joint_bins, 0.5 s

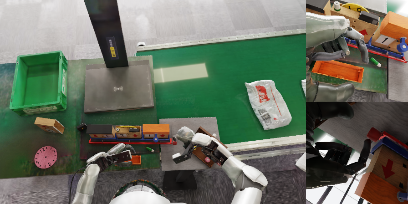R joints -48 -38 68 -80 39 11 -18, 402 -188 67, 2 4 -100, 55 83 4, 39, tips 23 111 119, 23 157 123, 2 108 56, -15 114 66, -36 110 60. L joints -9 3 -15 -101 -21 -46 12, 315 77 147, -32 -73 -60, -93 35 7, 36, tips 21 -111 124, 23 -157 127, 2 -109 60, -15 -115 69, -37 -114 64. Camera 73 -34 1300, 43 -1 -90, -3 -100 -1

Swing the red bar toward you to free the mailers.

123 126 125 123 122 138 129 120 128 128 128 128 128 128 128 128 128 128 128 128 128 128 128 128 128 128 128 128 128 128 103 128 128 128 128 128 128 128 128 128 128 128 128 128 128 128
